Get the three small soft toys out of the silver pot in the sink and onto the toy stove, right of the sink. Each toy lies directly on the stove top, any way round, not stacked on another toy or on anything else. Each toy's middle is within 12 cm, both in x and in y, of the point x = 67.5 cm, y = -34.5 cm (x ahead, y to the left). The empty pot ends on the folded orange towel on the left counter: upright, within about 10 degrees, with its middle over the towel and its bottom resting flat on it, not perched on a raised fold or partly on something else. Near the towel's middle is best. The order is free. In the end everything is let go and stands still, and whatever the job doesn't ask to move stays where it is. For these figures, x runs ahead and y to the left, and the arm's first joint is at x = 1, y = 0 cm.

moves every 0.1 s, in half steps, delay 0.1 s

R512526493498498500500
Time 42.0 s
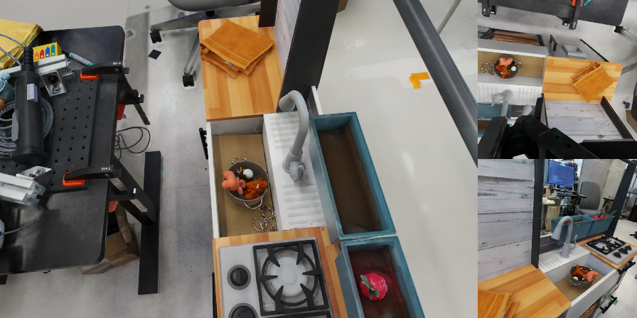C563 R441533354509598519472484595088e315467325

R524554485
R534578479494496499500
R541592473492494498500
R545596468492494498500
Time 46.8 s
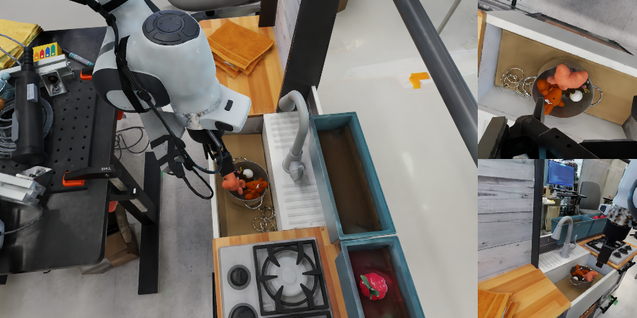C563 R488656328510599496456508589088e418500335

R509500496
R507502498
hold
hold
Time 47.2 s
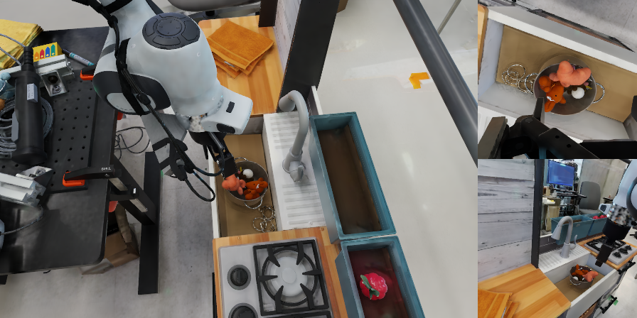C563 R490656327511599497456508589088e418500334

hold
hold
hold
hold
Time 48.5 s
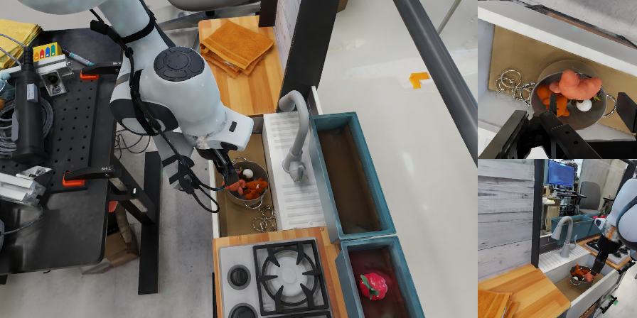C563 R492671326514599496456509589064e425513333

R517558498
R515546499
R512534501
R510528500
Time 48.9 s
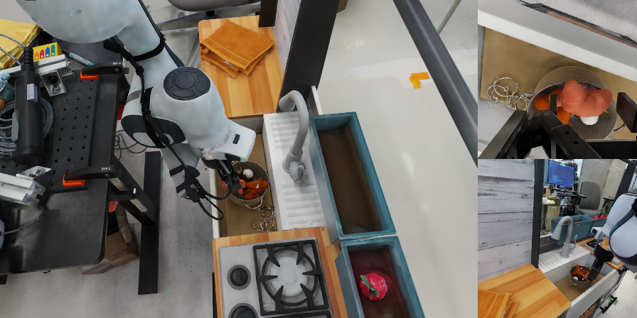C563 R493680326514599496456510589064e427522333

R506518501
R504512501
R502508500
R502504500
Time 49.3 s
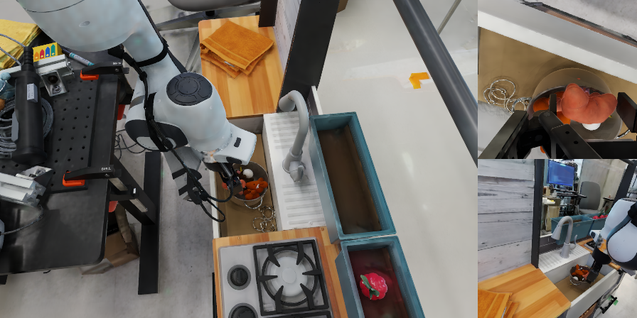C563 R494683326514599496456510589064e428525333

hold
hold
R502500500502500500460
R502500500500500500460
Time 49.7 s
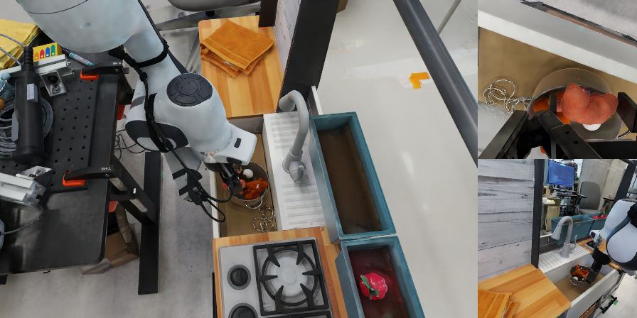C563 R494683326514599496456510589063e428525333

R500500500500500500460
R500500500500500502460
R498502500500500502460
R498502500500500502460
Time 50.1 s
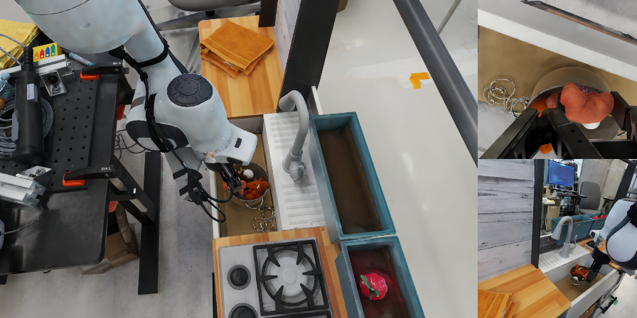C563 R494683326515599497457509590050e428525332

R498502500500500502460
R498502500500500502460
hold
hold
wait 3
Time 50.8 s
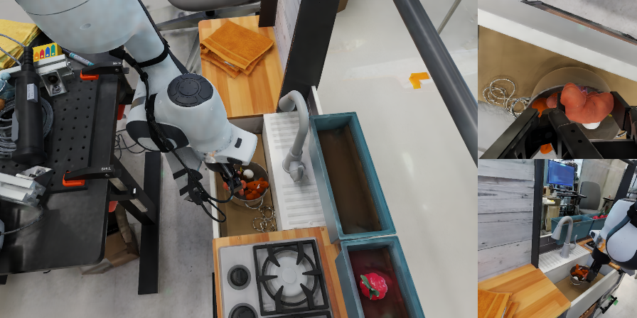C563 R494683326514599497457509590050e428525332

hold
R495470505
R492440508
R500406510
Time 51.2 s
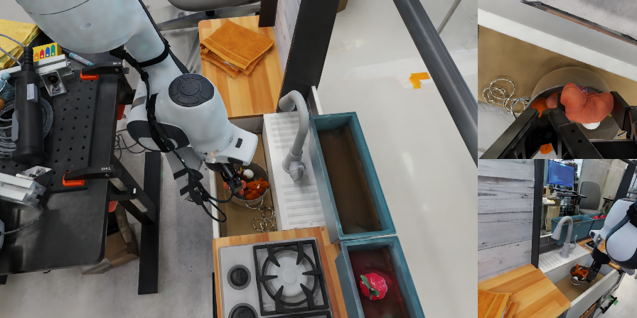C563 R495682326514599497457509590050e428524332

R508378510
R520348501
R531330489
R515366487
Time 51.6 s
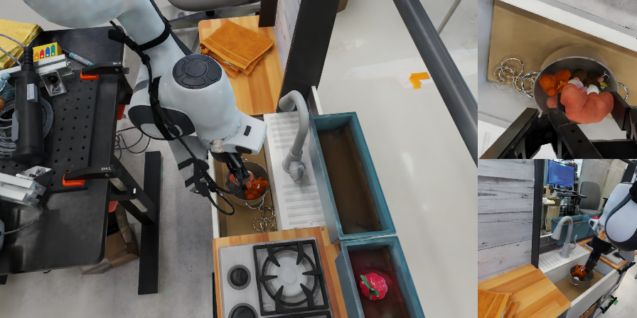C563 R500670327515599497457509590050e426516333

R496408491
R478452497
R471480501
R473488500
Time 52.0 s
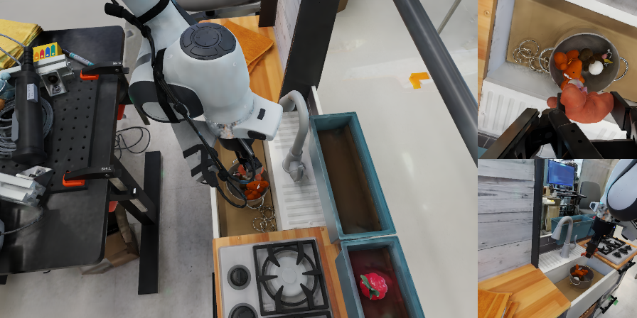C563 R504657325514599497457509590050e422507332

R479486501
R487482501
R496480501
R500484502
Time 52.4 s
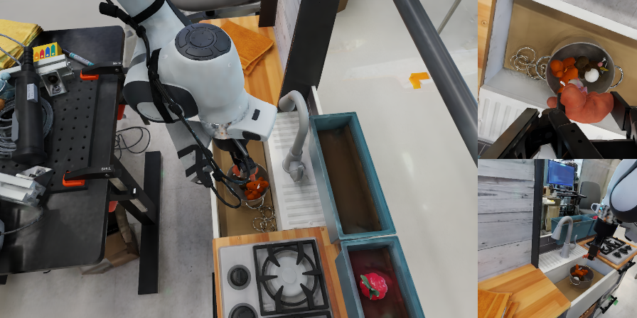C563 R501657325513599497456508590050e422506332

R502490500
R502498500
R502504500
R502506499
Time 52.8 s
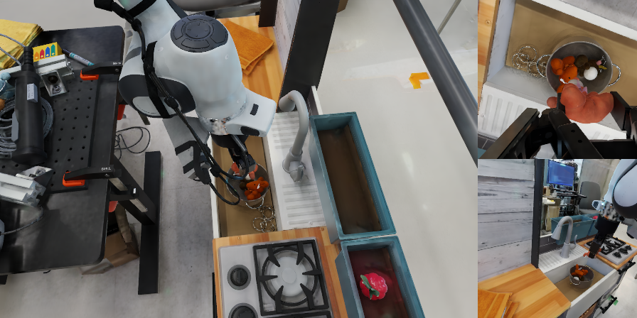C563 R500655326513599497456509589050e420504333

R504506499
R504506499
R504506501
R504506501
R504506501
R504506501
R504506501
R504506501
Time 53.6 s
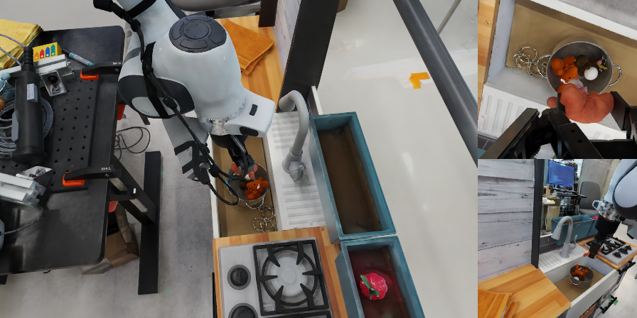C563 R500655325514599497457509590050e421504333

R504504499
R504502499
R506500499
R506500499
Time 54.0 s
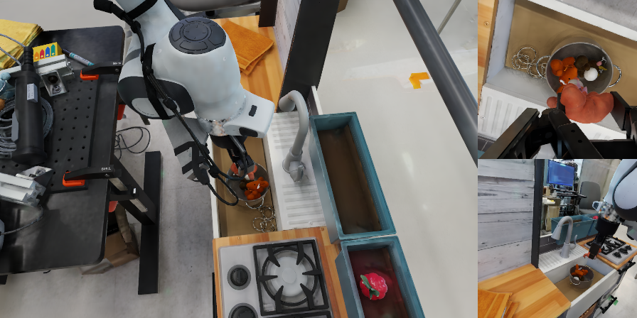C563 R500656326514599496457509590050e421504333

hold
hold
hold
hold
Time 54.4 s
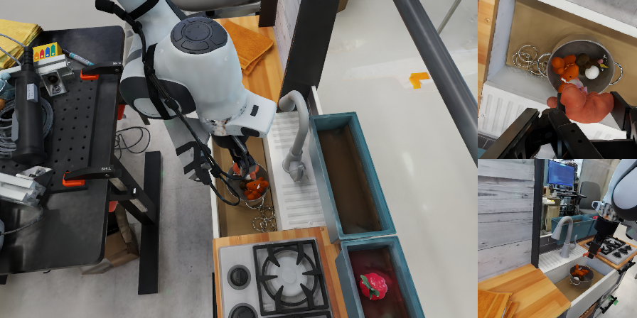C563 R501656326514599496457509590050e421505333

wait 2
R507494471500504500490
R517488445500508498490
R525484420500512498490
R529484406502514499490
R529486404502514499490
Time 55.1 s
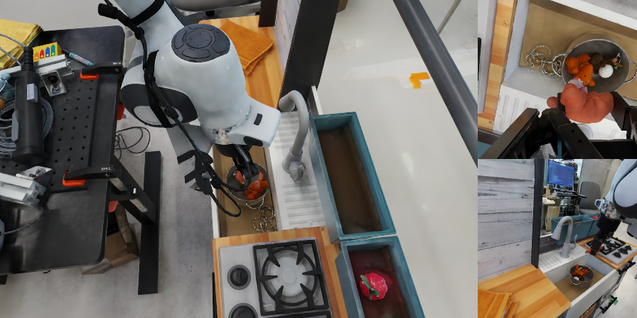C563 R504654318516599495461511591050e421505330

R530486409502512499490
R521492439502508500490
R520494441504506501490
R523494438504506501490
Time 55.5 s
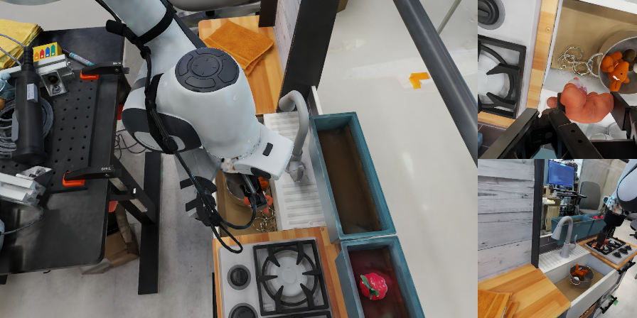C563 R508652304517598493469512594050e421506324

R526492424504508501490
R520494441504506501490
R520494435504506501490
R518496432504506501490
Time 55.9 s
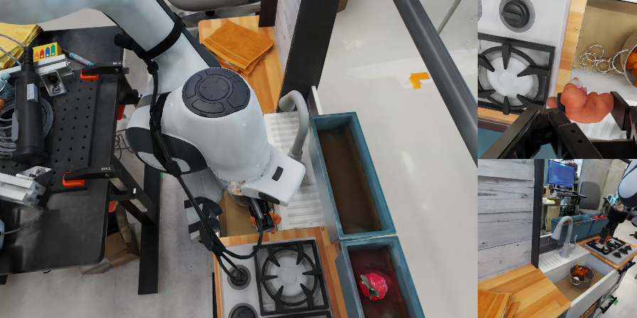C563 R511650294518598492474512596050e421507319

R521494421504508499490
R514498440504506501490
R513498435504506499490
R514500431504508499490
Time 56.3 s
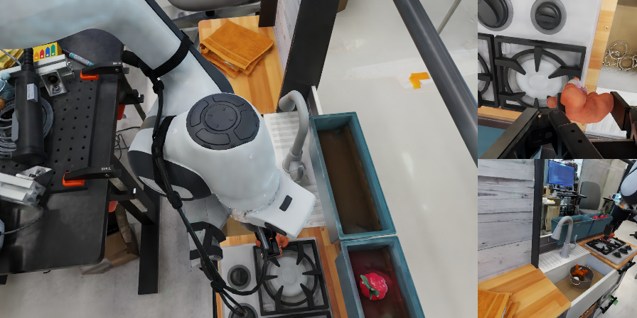C563 R514649283519598491480513597050e421509315

R515498421504510499490
R512500439506508499490
R510500434506510499490
R508502432507510498490
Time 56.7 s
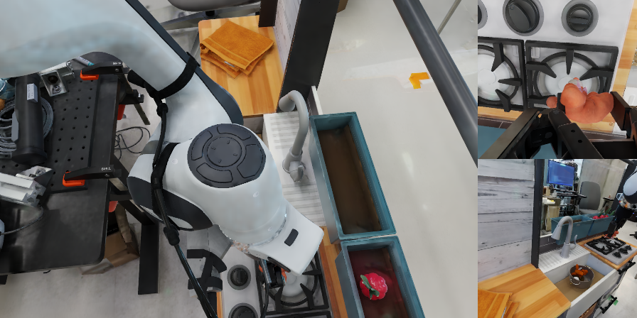C563 R516648271519597489486514598050e421512311

R508502422507512498490
R506502440507508498490
R505504435507512498490
R506506432507514498490
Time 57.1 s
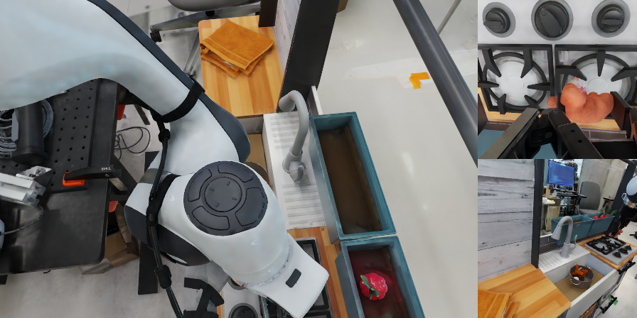C563 R516647260520597488493514599050e421514306

R506508423505518495490
R508520426505514497490
R507530436507508498490
R510534451506504499490
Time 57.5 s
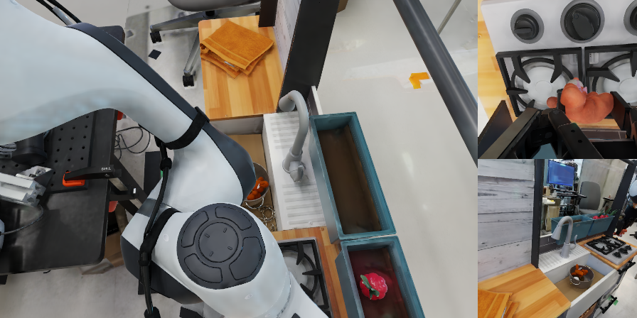C563 R516648248521597486500514599050e420518302

R511528472506502499490
R513530487506500499490
R514528495506498499490
R511528498508498500490
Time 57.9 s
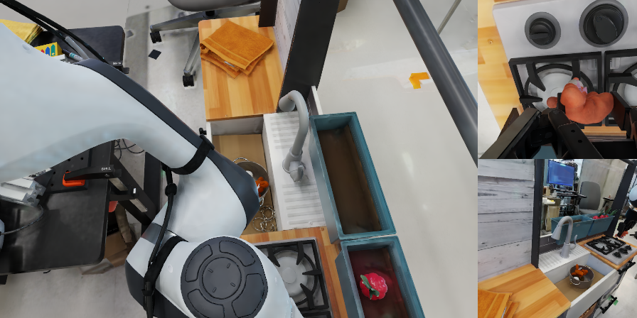C563 R516652242520597485503515599050e421524299

R509526498509498498490
R507524496507498498490
R507522498507498498490
R508522500507498498490
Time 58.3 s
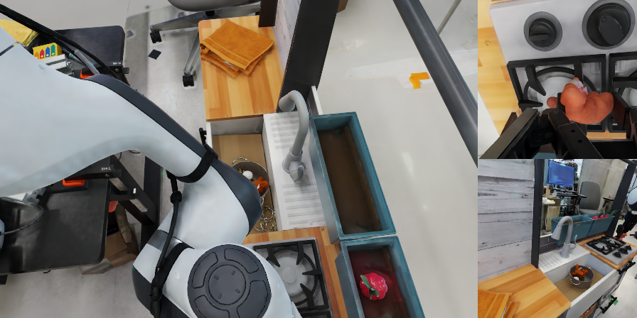C563 R517656241520597485503515599050e421528299

R508520500509498498490
R508514502509498498490
R506510501509498498490
R505504503509498498490
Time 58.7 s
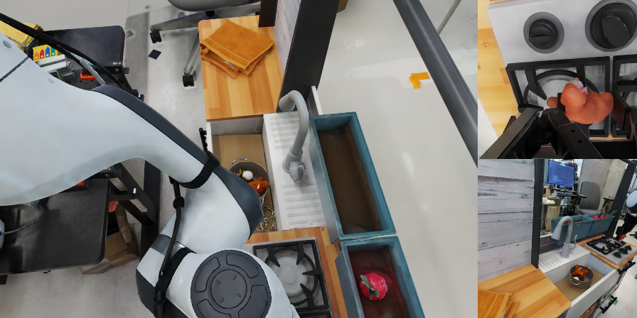C563 R517658240520597485503515599050e422530298

R504502507509498498490
R504500507509498498490
R504502509509498498490
R502502507506496499490
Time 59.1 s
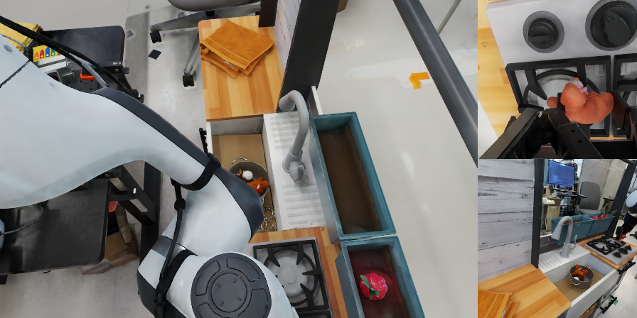C563 R518659240521597486503514599050e421531298

hold
hold
hold
R500500500500500500522
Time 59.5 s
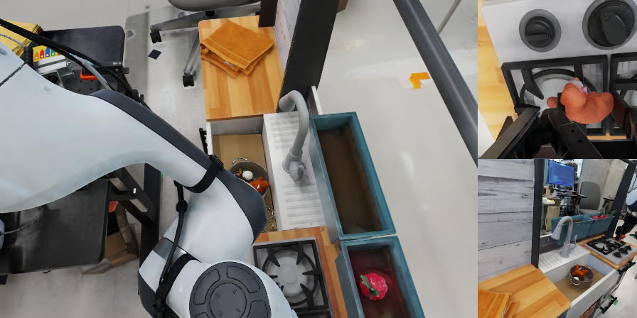C563 R518659241521597489502511599050e421531297

R500500500500500500522
R500498500500500500522
R500500500500500500516
R483464510500500500507
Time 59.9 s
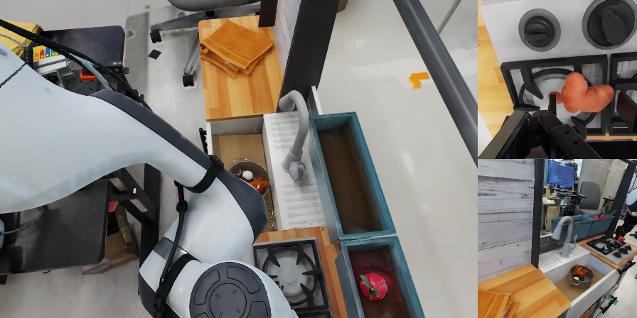C563 R518659241521597489502511599068e421531297

R466430521
R461412544501504502500
R457404568503508503500
R459426595507514506500
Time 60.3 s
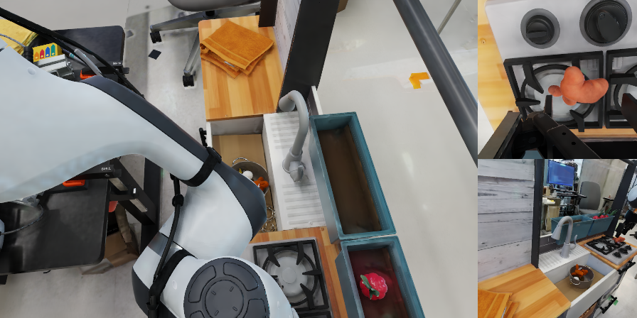C563 R517653242521597489502511599072e421526298

R457452611511520507500
R456472607510522509500
R451484601510524511500
R450488597508526510500
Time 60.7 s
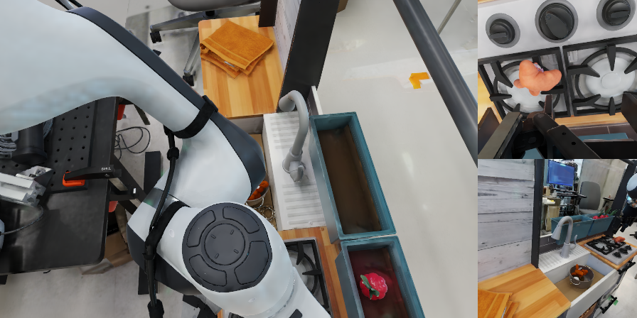C563 R516648257520598494507505600072e420516304

R449486593508526510500
R453488594508526510468
R457490595508526510468
R459490593508526510471
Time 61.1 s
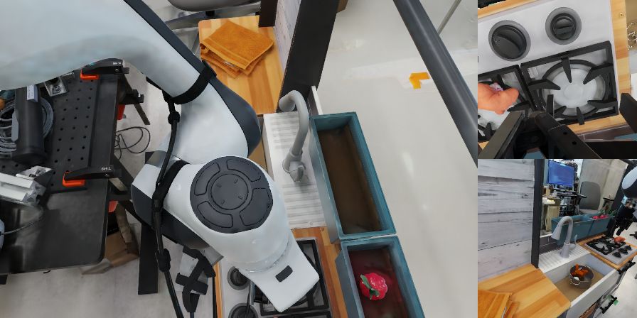C563 R514649272516599498516499599064e421512310

R464496592506524510481
R468498591506524510490
R471502588504522509500
R475506587504522509500
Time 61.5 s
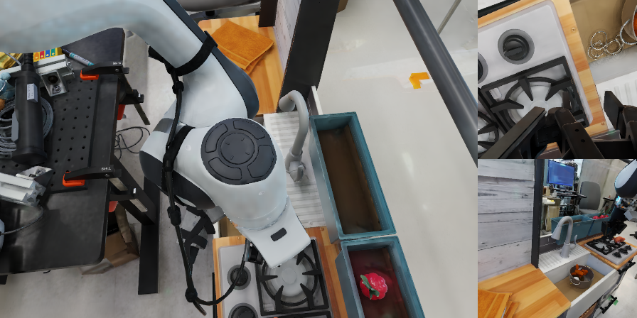C563 R513651287513599502524494597040e422511316

R478508585504522507500
R480512582504520507500
R485518581502520507500
R491526582502520507500
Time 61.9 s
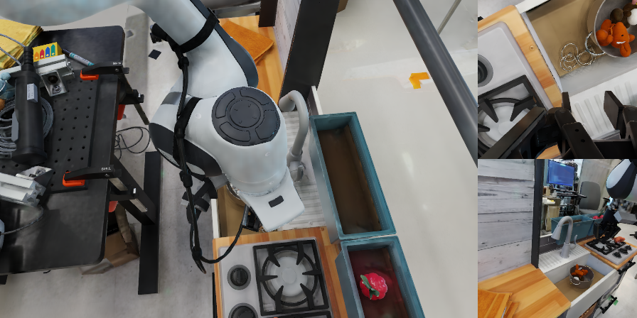C563 R512653301510599506531491595040e423511322

R494528579502520507500
R495524556501516504500
R500520543501514504500
R502516533501514504500
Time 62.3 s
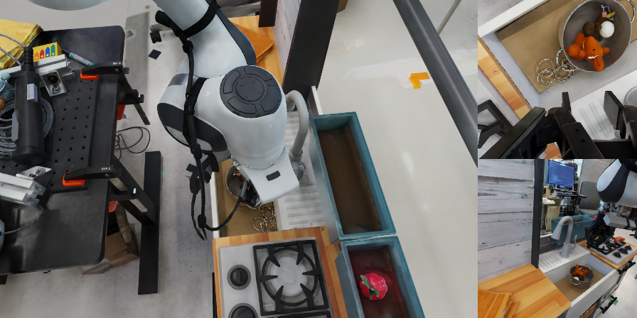C563 R512657313508599508536490593040e424513327

R503514530501514502500
R504514528501514502500
R502512525500512502500
R503510521499512504500
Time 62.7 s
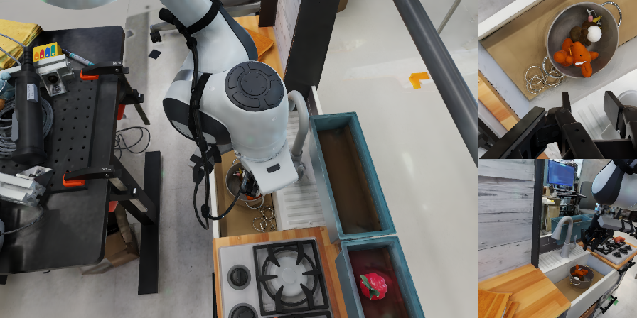C563 R513659318508599510539488591040e425515329

R502510519499510504500
R502508517500510502500
R501508515498510501500
R499508512498510501500
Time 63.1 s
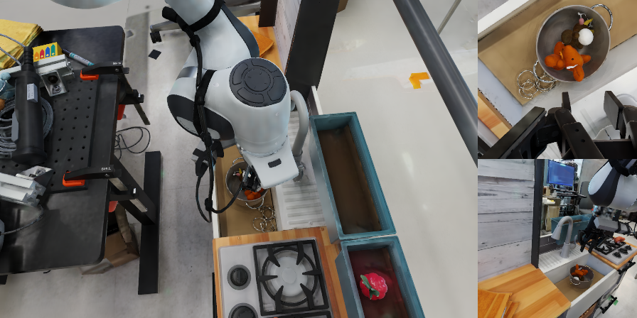C563 R513661322507599511541488591040e426516330

R500506508498510501500
R499504504498510501500
R498502500498508501500
R499500498498508501500
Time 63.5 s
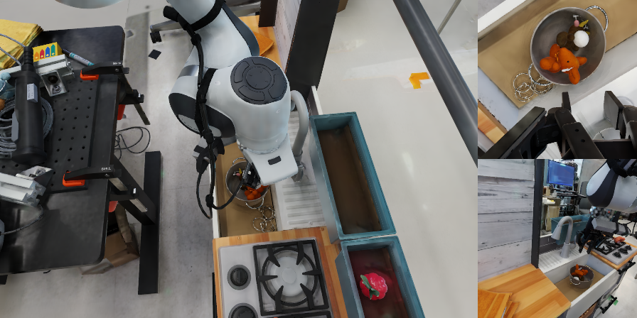C563 R513662323507599511542487590040e426517330

R499500498498508501500
R497500497498508501500
R497500497498506501500
R497500497
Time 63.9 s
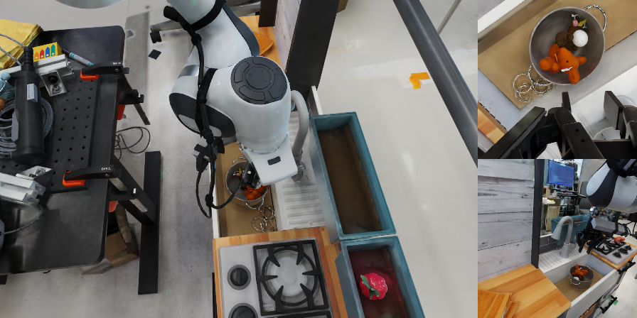C563 R514662324507599511544487589040e426517331

R497500495
R497500495
R497500495
R497500497
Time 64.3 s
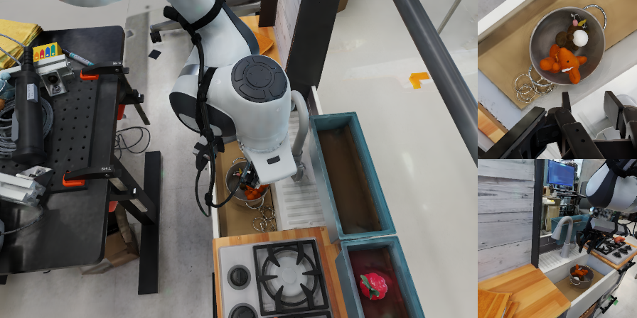C563 R514662323507599510545488588040e426517331

hold
hold
hold
R501528502498500500486
R506558508497500497486
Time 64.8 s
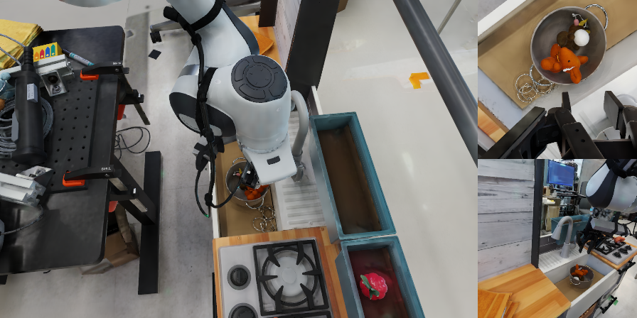C563 R513662323507599510545488588039e426518331

R512572509497500495488
R521586507498500493500
R528590505498500493500
R530582505499500494500
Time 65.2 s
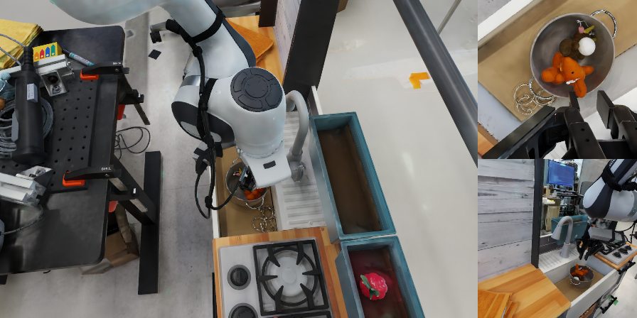C563 R512671324505599509545490589026e428524332

R532574506500500492500
R530560505500502492500
R530548505500502492500
R525536506500502492500
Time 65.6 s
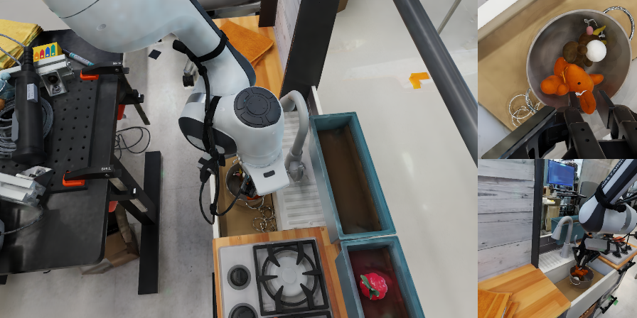C563 R512681325505600508544490589026e429533332

R523528506500502492500
R521520505502502492500
R518514504501502494500
R518508502501502494500
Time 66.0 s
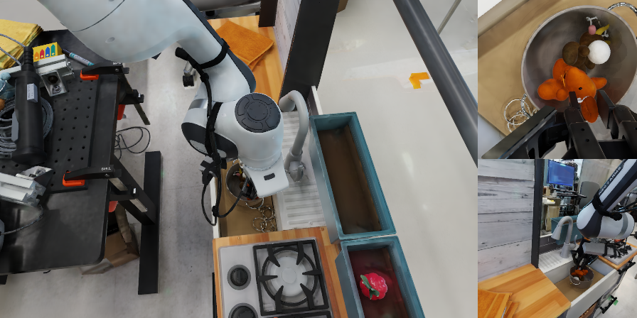C563 R513685325505600508544490589026e430538333

R518506502501502494500
R516504504501500494500
R514504503501500494500
R512504503501500494474
